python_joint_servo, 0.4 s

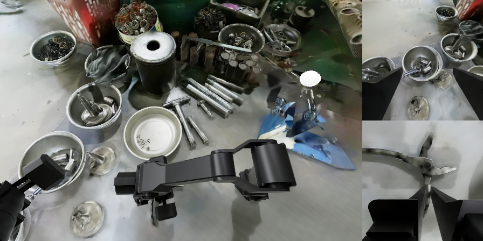R joints 53 103 61 -50 1 -12, 176 2 21, -1 -4 -100, 91 -42 1, 8. L joints 1 70 73 -45 -1 -1, 349 240 286, 74 3 -67, 4 -100 0, 86. Camera 90 -4 690, 35 -27 -90, -61 -79 0
right.servo_j([0.928, 1.799, 1.058, -0.867, 0.013, -0.202])
right.gripper.move(0.008)
left.servo_j([0.020, 1.225, 1.279, -0.792, -0.017, -0.016])
left.gripper.move(0.086)

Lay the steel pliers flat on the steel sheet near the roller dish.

right.servo_j([0.902, 1.793, 1.013, -0.802, -0.025, -0.233])
right.gripper.move(0.000)
